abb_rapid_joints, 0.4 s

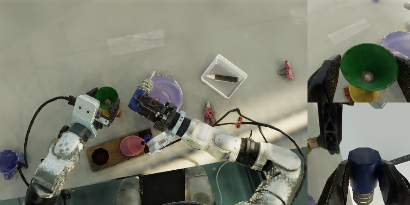R joints -42 -48 56 -23 -23 7 -15, 298 30 166, 59 79 15, 13 -28 95, 33. L joints -23 55 -3 -29 -63 47 -1, 328 104 130, 73 -54 -42, -59 -81 1, 59. Camera 146 16 822, 21 -3 -98, -16 -99 0
T_ROB_R: MoveAbsJ [-41.9,-48.5,55.9,-23.1,-22.8,6.6,-15.3], vmax, fine, tool0;
T_ROB_R: g_MoveTo 33.0;
T_ROB_L: MoveAbsJ [-23.1,55.4,-3.1,-28.5,-62.6,47.0,-0.6], vmax, fine, tool0;
T_ROB_L: g_MoveTo 58.6;

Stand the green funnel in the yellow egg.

T_ROB_R: g_MoveTo 0.0;
T_ROB_L: MoveAbsJ [-15.0,52.2,-2.6,-28.8,-53.6,35.2,-5.7], vmax, fine, tool0;
T_ROB_L: g_MoveTo 18.0;
